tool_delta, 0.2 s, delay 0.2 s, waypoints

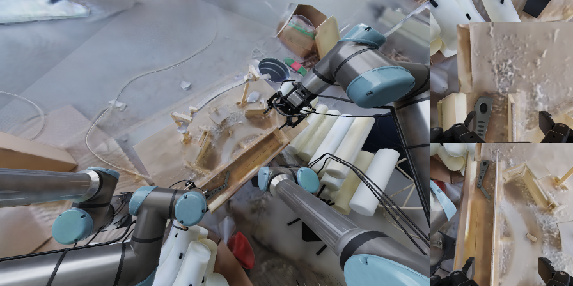R 298 454 257, -22 96 -20, -62 2 78, 88. L -25 645 -57, 1 100 3, -59 -2 80, 88. Camera 765, 8 95 31, 100 -9 0

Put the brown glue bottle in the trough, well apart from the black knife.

R327565495496492510501 L500500500500501499499
